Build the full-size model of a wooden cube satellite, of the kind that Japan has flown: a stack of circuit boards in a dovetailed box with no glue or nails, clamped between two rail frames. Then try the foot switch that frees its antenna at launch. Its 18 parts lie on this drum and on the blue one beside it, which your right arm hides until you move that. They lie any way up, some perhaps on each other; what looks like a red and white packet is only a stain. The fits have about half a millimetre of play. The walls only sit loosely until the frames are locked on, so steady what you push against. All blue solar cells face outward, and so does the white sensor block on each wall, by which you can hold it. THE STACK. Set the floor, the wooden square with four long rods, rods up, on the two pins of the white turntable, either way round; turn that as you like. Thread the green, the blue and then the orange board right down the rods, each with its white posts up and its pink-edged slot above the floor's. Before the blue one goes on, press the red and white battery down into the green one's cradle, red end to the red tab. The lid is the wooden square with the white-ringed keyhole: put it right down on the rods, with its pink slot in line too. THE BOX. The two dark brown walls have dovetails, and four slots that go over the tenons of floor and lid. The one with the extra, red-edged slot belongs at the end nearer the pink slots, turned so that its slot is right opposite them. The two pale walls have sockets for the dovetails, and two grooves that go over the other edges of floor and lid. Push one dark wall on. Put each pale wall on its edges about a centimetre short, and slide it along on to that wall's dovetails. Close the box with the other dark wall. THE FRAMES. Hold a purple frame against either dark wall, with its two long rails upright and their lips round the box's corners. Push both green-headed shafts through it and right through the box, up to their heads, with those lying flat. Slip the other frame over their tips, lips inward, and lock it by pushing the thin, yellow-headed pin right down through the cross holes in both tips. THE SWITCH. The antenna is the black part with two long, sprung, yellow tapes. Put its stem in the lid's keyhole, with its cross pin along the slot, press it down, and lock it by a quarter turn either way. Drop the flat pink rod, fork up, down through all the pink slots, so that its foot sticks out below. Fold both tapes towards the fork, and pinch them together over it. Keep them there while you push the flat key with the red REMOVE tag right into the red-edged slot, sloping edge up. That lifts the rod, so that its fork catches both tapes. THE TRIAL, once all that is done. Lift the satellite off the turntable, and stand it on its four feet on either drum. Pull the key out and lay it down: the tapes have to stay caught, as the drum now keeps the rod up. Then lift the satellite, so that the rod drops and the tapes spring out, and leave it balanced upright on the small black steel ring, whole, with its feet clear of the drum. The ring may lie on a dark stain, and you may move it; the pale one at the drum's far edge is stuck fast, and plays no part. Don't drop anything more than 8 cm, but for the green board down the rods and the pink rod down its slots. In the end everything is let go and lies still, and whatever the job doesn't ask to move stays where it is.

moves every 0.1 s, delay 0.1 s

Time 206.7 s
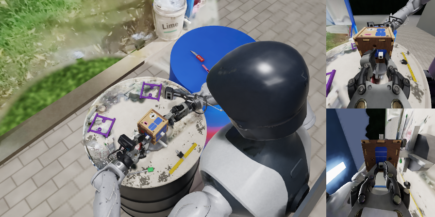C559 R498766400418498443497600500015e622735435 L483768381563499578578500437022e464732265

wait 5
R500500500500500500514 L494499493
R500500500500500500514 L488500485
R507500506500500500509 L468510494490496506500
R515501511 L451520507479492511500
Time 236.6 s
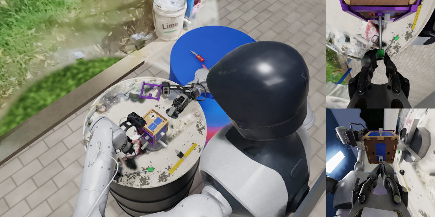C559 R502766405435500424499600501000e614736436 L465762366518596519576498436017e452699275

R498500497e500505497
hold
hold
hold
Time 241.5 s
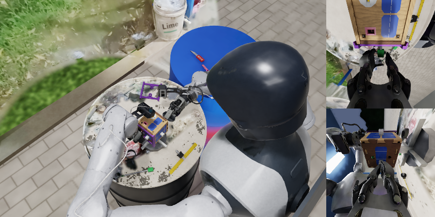C559 R499765402435500424499600501000e612738435 L474762377518597519577499436026e451694287

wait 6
L497492496
L493484491
L499459495508494491500
L508439501515488482500
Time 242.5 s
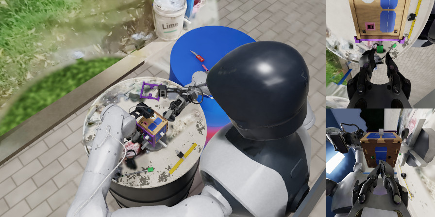C559 R499765402435500424499600501000e612738435 L475754374524595523578495438026e451693281

L510430506518485479500
L514430507518485478500
L515430506518485477500
L514431506518485477500
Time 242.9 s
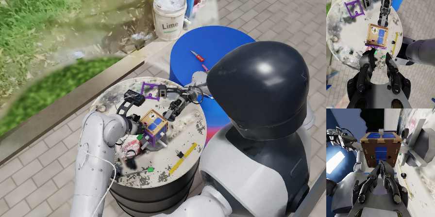C559 R499765402435500424499600501000e612738435 L481725378544573553587481454026e454691266

L511433504517484477500
L509435502516484476500
L503439500513484475500
L499443498511484474500
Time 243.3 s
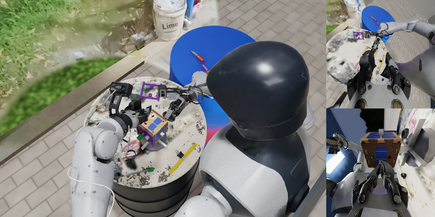C559 R499765402435500424499600501000e612738435 L485700380550543575586461466026e458691255

L495446496510484473500
L493449494508485472500
L490453494507485471500
L489455494506485472500
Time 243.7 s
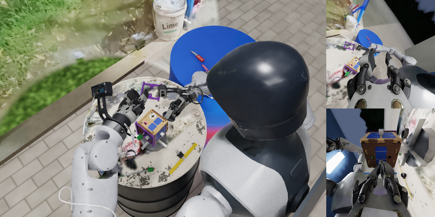C559 R499765402435500424499600501000e612738435 L482677378541512590569431478026e463691246

L491468495502487471500
L494478496499488470500
L496493499494490470500
L498502500492493470500
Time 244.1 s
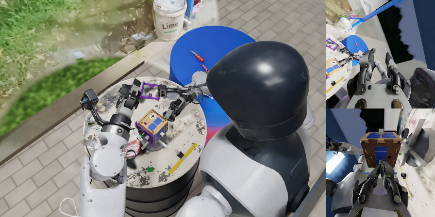C559 R499765402435500424499600501000e612738435 L478665377524496597534407488026e467691240

L499512501489495470500
L500518502487496471500
L502521502487496471500
L505525503486497471500
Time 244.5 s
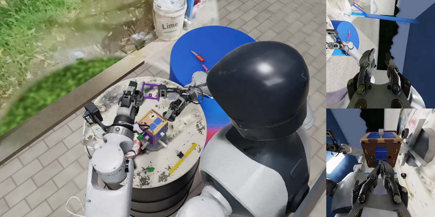C559 R499765402435500424499600501000e612738435 L476670378515504599489401506026e468691240

L510531502483500472500
L514534500481501472500
L525541496479504475500
L535547493477507479500
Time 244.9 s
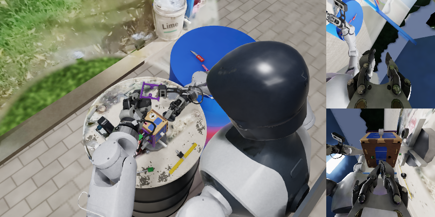C559 R499765402435500424499600501000e612738435 L481683378520522595450419530026e466691242

L543551491475510481505
L547552490475512483505e484510522
L545555487475512486500e483513525
L544556485475513487500
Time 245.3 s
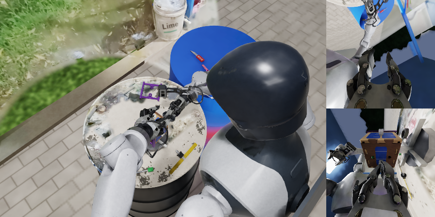C559 R499765402435500424499600501000e612738435 L499705374542547578438451562030e462692248

L539558481475513493500
L533560478476514498500
L528560475477515504500
L522561473478515508500e489478536
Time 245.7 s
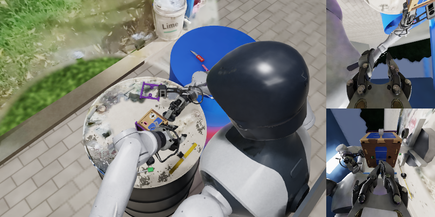C559 R499765402435500424499600501000e612738435 L516733365559568543453486587031e455693262

L513563472479515512500
L508565473479514514500
L496566476480512518500
L486566479481510522500
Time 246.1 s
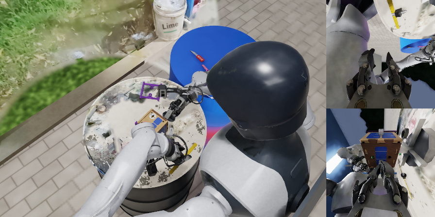C559 R499765402435500424499600501000e612738435 L518760354547588509472506596031e452688280

L471560490486507527500e501492554
L460554498491506531500e505492553
L447543509497505534500
L444536516501504533500
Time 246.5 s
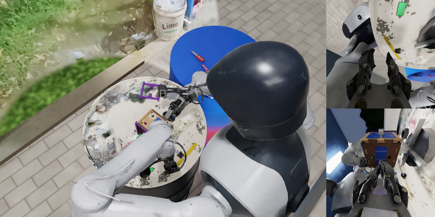C559 R499765402435500424499600501000e612738435 L501782353504600494476507597031e453687300

L455527515502502526500
L468520509501502518500
L484511504500501509500
L496504500e503496507
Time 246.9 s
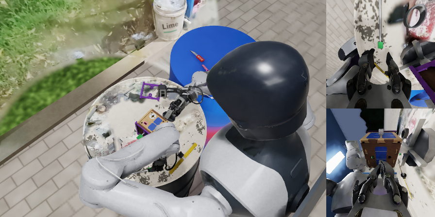C559 R499765402435500424499600501000e612738435 L488789358477597496478498597031e455689310

Le502495504
hold
hold
hold
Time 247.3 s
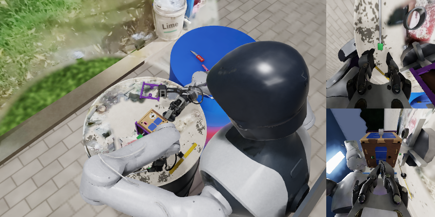C559 R499765402435500424499600501000e612738435 L487790358476597496478499597031e456688311

L499504500
L498508500
L499510499
L499510498e502499505
L499510498e502498506
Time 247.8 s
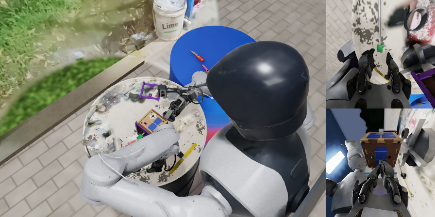C559 R499765402435500424499600501000e612738435 L487794357476597496477499597031e456689312

L497509499
L498509499
L499509498
L500506499
